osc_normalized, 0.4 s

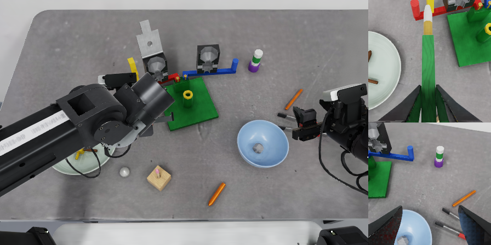R 284 -260 217, 79 21 -58, 26 -97 0, 60. L 267 120 192, 53 7 -85, 13 -99 0, 14. Camera -9 14 713, 46 -1 -89, -1 -100 0

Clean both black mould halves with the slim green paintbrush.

[-0.001, 0.000, 0.000, 0.000, 0.000, 0.000, -0.44, 0.049, -0.322, -0.056, 0.016, -0.128, 0.079, 1.00]
